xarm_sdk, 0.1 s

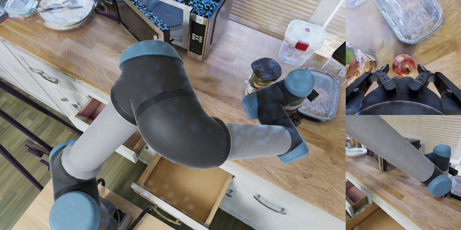R 662 -373 46, 25 -11 -96, -42 -91 0, 85. Camera 81 -239 879, 39 23 -89, 51 -86 0
arm.set_servo_cartesian([662.0, -373.4, 46.3, -179.9, -15.7, -25.1])
arm.set_gripper_position(847)

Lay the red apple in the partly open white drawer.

arm.set_servo_cartesian([662.6, -374.6, 42.9, -180.0, -15.7, -25.2])
arm.set_gripper_position(848)
